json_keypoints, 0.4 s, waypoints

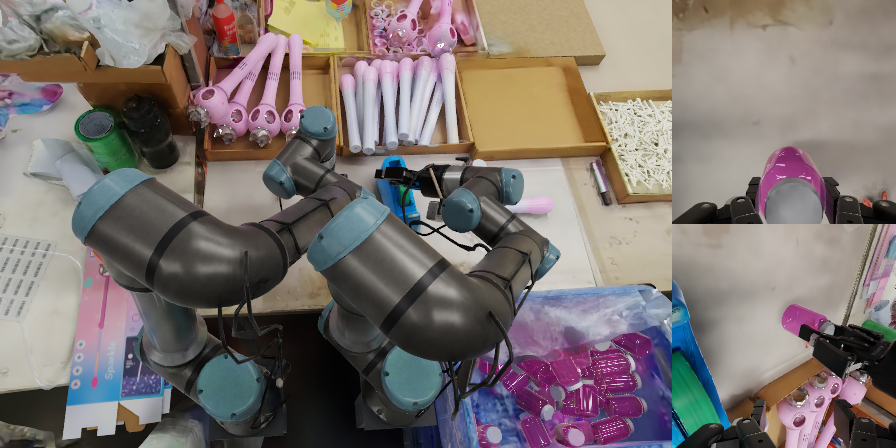R 470 -177 169, 45 70 -56, -15 67 73, 60. L 474 -14 75, 0 0 -100, 3 100 0, 52. Camera -120 12 1146, 43 -5 -90, -6 -100 3
{"right": {"points": [416.8, -260.5, 236.2, 476.4, -203.6, 140.1, 464.6, -149.6, 198.4]}, "left": {"points": [474.7, -14.4, 194.9, 475.6, 21.7, 74.9, 473.3, -50.3, 74.9]}}

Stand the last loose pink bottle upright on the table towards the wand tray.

{"right": {"points": [435.9, -277.2, 256.8, 489.9, -215.4, 160.6, 490.8, -167.9, 224.6]}, "left": {"points": [473.7, -14.9, 183.1, 474.8, 29.9, 63.3, 472.3, -58.4, 62.9]}}
